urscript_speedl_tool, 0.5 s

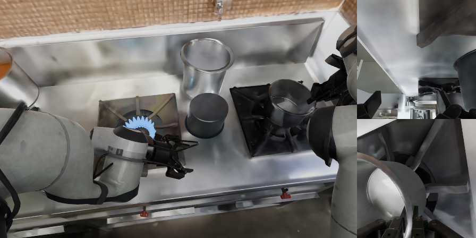R 551 735 535, -33 94 -1, 94 33 -8, 11. L 41 743 288, 79 60 10, -12 0 99, 88. Camera 855, 0 85 52, 100 0 0

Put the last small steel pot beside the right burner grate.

speedl(in_tool([-0.001, -0.036, -0.092, 0.00, 0.00, 0.00]), a=5) # right
rq_move(255) # right
speedl(in_tool([0.000, 0.000, 0.000, 0.00, 0.00, 0.00]), a=5) # left
rq_move(0) # left
